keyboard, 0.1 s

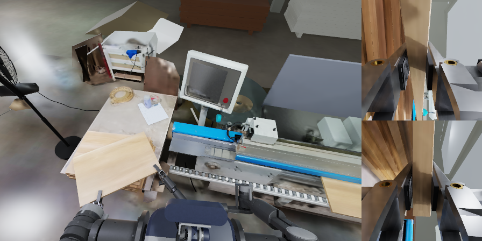R -143 1127 500, -66 0 75, 1 -100 1, 15. L -462 1123 325, -8 1 100, 1 -100 1, 15. Camera 1288, 2 78 63, 100 -2 0

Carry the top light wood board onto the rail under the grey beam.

R> d1 s3 x15 L> d2 s5 x15
